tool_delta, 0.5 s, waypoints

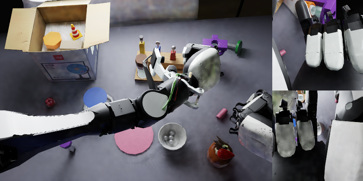R 238 568 264, 25 73 64, 95 -5 -32, 40, tips 39 104 69, 43 39 74, 22 73 5, 37 71 -9, 48 71 -25. L 69 624 400, -6 96 26, 91 -5 40, 30, tips 45 -98 70, 44 -42 73, 22 -72 11, 34 -72 -3, 47 -70 -18. Camera 712, -7 88 47, 100 8 0

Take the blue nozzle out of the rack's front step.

R500500500500500500506t500500500i500500500l500500500 L481515540503514508497t500500500
